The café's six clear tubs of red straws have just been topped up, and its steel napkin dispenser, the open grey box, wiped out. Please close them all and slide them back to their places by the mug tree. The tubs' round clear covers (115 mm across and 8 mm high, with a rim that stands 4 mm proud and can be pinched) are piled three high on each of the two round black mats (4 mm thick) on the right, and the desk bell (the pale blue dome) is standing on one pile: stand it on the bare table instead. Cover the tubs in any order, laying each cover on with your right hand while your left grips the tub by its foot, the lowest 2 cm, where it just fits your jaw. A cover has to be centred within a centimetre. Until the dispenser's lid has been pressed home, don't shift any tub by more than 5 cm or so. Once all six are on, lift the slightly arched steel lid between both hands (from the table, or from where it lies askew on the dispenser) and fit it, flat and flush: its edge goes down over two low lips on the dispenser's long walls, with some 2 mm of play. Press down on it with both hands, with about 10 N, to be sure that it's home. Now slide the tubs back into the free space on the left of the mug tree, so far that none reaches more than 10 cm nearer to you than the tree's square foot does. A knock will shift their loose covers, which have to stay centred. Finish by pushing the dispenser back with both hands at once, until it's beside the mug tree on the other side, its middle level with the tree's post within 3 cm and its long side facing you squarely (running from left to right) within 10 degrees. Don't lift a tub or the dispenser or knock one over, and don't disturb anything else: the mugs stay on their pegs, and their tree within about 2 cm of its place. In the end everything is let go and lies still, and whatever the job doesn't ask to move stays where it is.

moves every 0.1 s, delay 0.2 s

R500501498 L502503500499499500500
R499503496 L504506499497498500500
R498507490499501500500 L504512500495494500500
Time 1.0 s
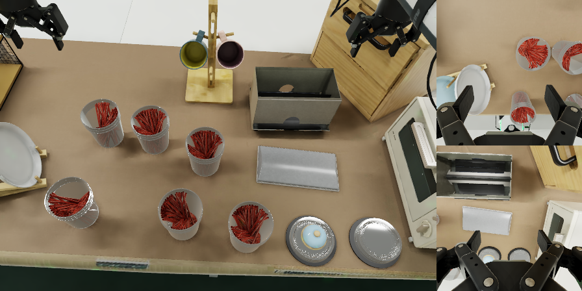C559 R593632391502600500600498505088e597585274 L407633390501600498600499496087e406585274

R496509485 L504516500492490500500
R494513478499503500500 L504521500489486499500
R493515472500503500500 L504523502487482498500
R492517466500504500500 L504525504486479497500
R492519462500504500500 L503526506485478496500
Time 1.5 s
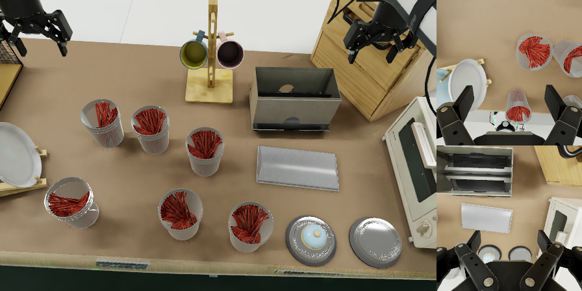C559 R592636389502600497600498504088e597585273 L407639389501600491600500505087e406587278

R492521459499505500500 L503527507484477495500
R491522459499505500500 L503527507484477495500
R491522459500505501500 L503527508484476494500
R491522460500504501500 L503526508485476493500
R491522459500504501500 L503525508486477492500
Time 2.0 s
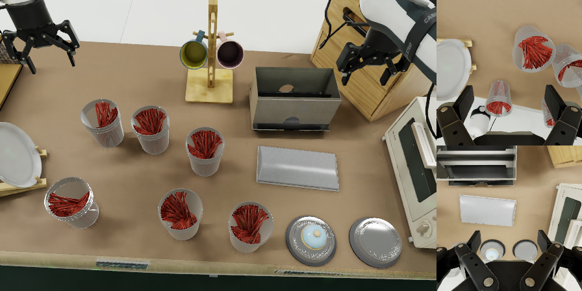C559 R589644378502600494600498500088e596582263 L408651390510596473595499532087e406592290

R491522459500505501500 L503525507486477492500
R490522460500505501500 L503525506486477491500
R490522460500505502500 L504525506487477490500
R490521461500505502500 L504525506487477489500
R490521461500505502500 L504525506488477489500
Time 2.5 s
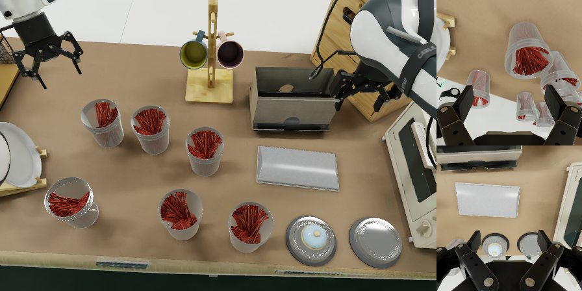C559 R586651366503600491600497497088e596580254 L409662391526589463582499557087e403599300

R490521461500505501500 L504524505489478488500
R490521461501505501500 L504524503490479488500
R490521461501505501500 L504520502491481489500
R490521461501505502500 L504518502493483491500
R491521462500505502500 L505513503496487493500
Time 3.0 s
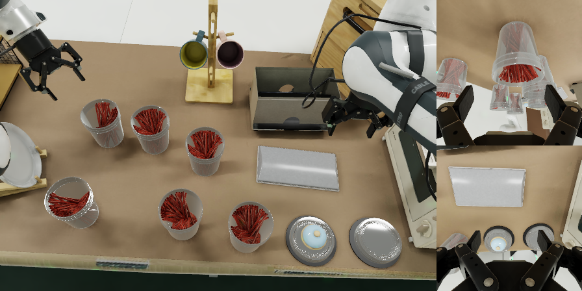C559 R582661353502599488600498493088e596579243 L410674394551577461561500579087e399604306

R491521462500505502500 L505509503498489495500
R490523461500505501500 L505504503499493497500
R489524458500505501500 L504500503500495498500
R488526456500505501500 L503498503500497499500
R491519465501505501500 L503498503
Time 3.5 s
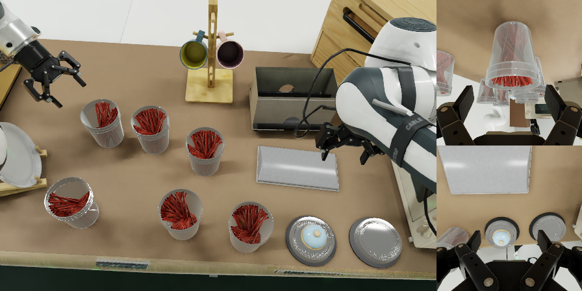C559 R578670340500599484599498489088e597580234 L410679394561570463551501586087e396606307

R491519465501505502500 L502498502
R491520464501505502500 L502498502
R490524460501506502500 L502499502
R491519466501505501500
R492518468501505501500
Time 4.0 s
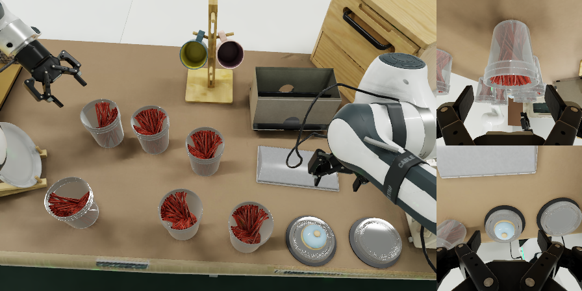C559 R575678329499598482599498485088e597581227 L410679394562570464550501587087e396606307

R491517469501505501500
R491520469501505501500
R491521470501504501500
R494515477502504501500
R495514482502503501500
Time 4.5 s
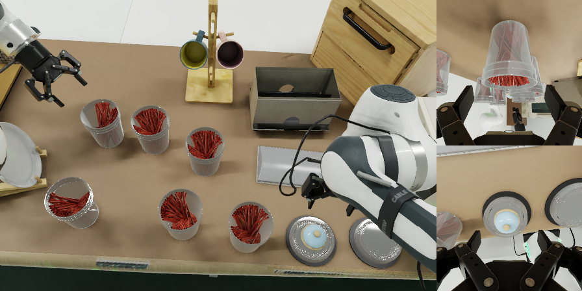C559 R571687316498598479598498481088e598583219 L411679395563570465549500587087e396606307

R495513486502503501500
R495513488502503501500
R495510491502503501500
R496509494502503501500
R496508495502502501500
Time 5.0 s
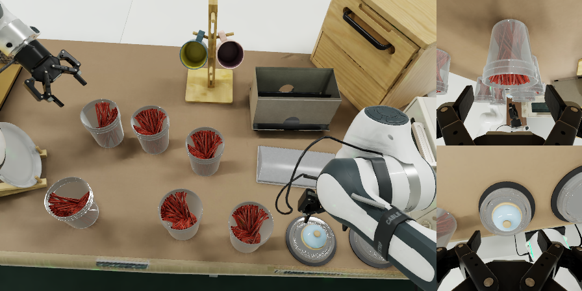C559 R570693310497598478598498480088e599585215 L411678394563570465549500587087e396605307

R496508496502502501500
R496508496502502501500
R496508497
R496508498
R496506498
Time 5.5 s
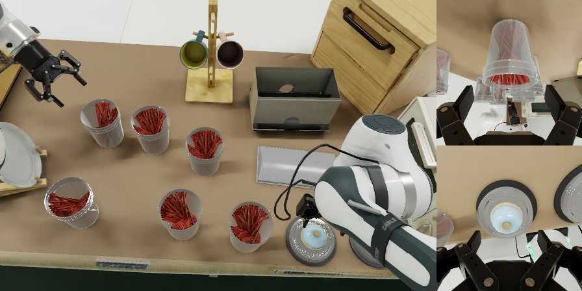C559 R570696309497598479598498479088e599585215 L411678394563570465549500587087e396605307

R496503499
R496501499
R495500500
R495500500
R495500500
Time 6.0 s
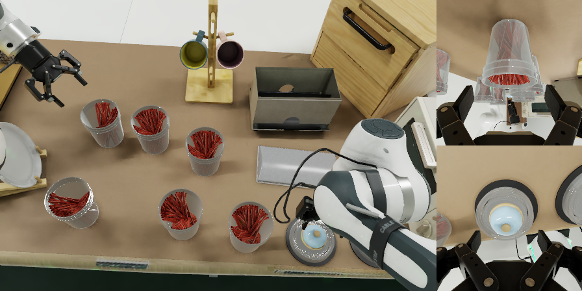C559 R570698308497598479598499479088e599585215 L411678394563570465549500587087e396605307

R497500499
hold
hold
hold
hold
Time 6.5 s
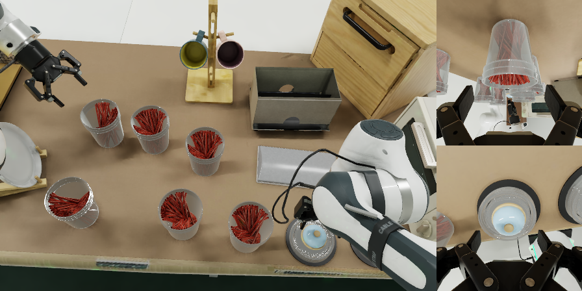C559 R569698308496598480597499477088e599585215 L411678394563570465549500587087e396605307

hold
hold
hold
hold
hold
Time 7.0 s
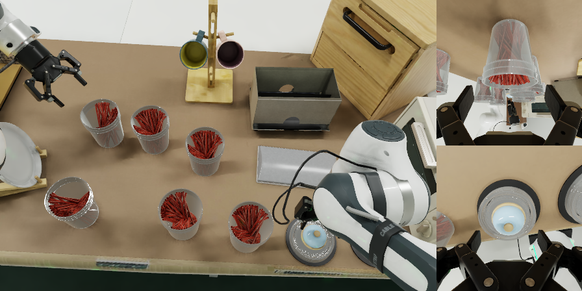C559 R569698308496598481597500477088e599585214 L411678394563570465549500587087e396605307

hold
R500505501 L499500500
R499509500 L499499500501500500500
R499519501 L499500500
R500528501
R500530501
R500529501
R499521502
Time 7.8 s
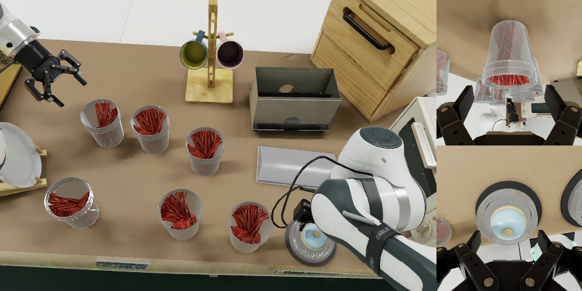C559 R569701308496598482597500477088e599585215 L411678394563570465548500588087e396605307

R498514502
R498508502
R498505502
R498503502499499501460
R498503502499499501460
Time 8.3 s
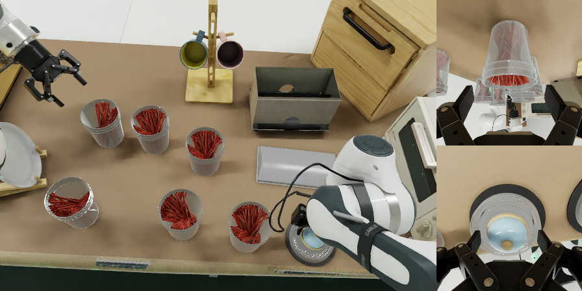C559 R569708308496598481597499476088e598583220 L411679395563570465548500587087e396605307

R499502502499499501460
R499502501499498501460
R499501501499499500460
R500501501499499500460
R500498501499499500460
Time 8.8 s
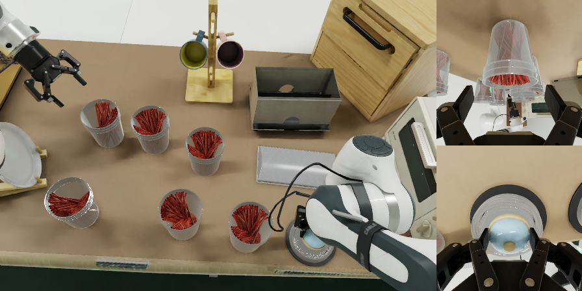C559 R569709308496598481597499476064e597583220 L411678394563570466549499587087e396605306

R500495501
R505489504500496500490
R510482506500494500490
R520473512499489500490
R530465518499485499490
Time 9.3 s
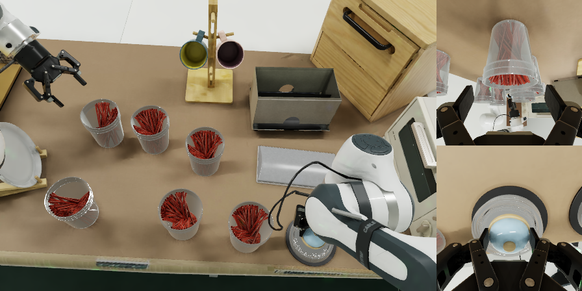C559 R569708309496598481598500479064e597583221 L411678394563570466549499587087e396605306

R529469516500487498490
R533469518500486498490
R536470518500483498490
R536472517499483497490
R539472520499482497490
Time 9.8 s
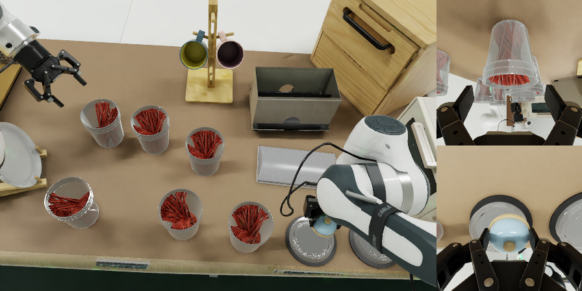C559 R574701314497598481600502493064e598583221 L411678394563570466549499587087e396605306

R542473522499480497490
R536478518499484497490
R537482519498484497490
R538485520498483497490
R541491522498482497490
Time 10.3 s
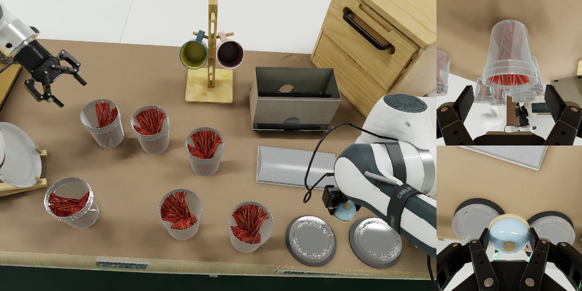C559 R586693322502598482598502518064e599582224 L411678394563570466549499587087e396605306

R542495522498482497490
R541502522499482497490
R540507523500482497490
R539511524500482497490
R538513525500482497490
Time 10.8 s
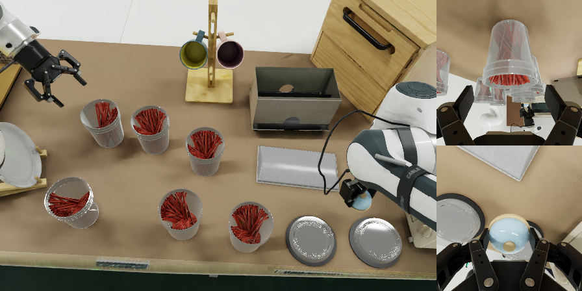C559 R596693328506598482593502538064e600581230 L411678394563570466549499587087e396605306

R538514525500482498490
R538515525501482498490
R537515524501482497490
R536516523501483497490
R531518520501486497490
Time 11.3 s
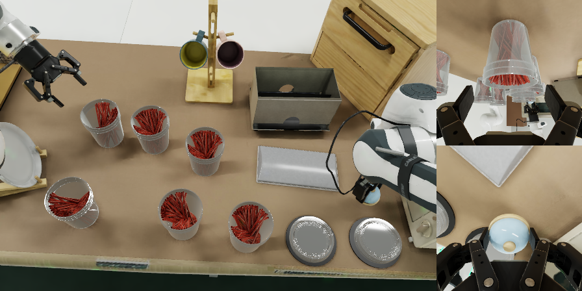C559 R607700335509598484581502558064e600580239 L411678394563570466549499587087e396605306

R527520517500488498490
R522522513500492498490
R517522510500495497490
R514517507501497497490
R512513505501498497490
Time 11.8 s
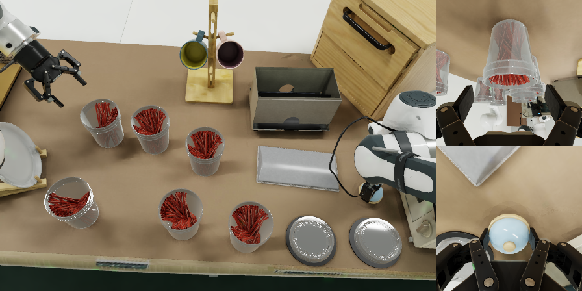C559 R615711340512598486570502571064e600580250 L411678394563570466549499587087e396605306

R511505504501499498490
R510502503
R510502502
R510502502
R510502502501499498520
R510501502501499498520
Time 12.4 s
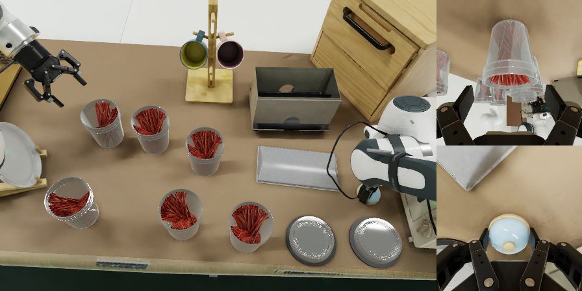C559 R615715341513598485569502572064e600580255 L411678394563570466549499587087e396605306

R510501502501499498519
R510501502501499498515
R509497501
R506492500
R503487500
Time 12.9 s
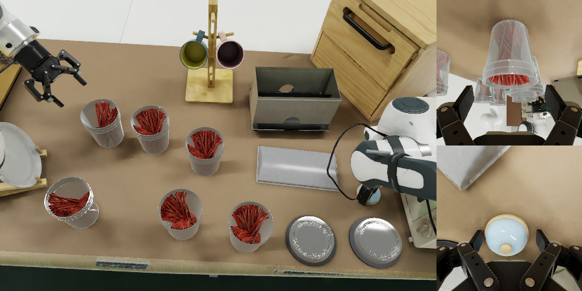C559 R617716342514598485569501573084e600580256 L411678394563570466549499587087e396605306

R501483500
R500475499
R500467497
R500462492499500499500
R500459488498500498500
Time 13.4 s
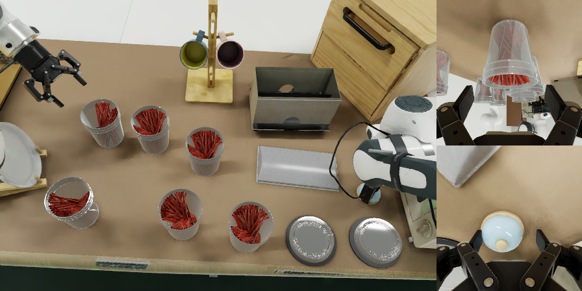C559 R618715343515598487568500573084e600580256 L411678394563570466549499587087e396605306

R500461480497500497460
R500464475496500495460
R500470467494500493460
R500476462493501492469
R501482457493502491485
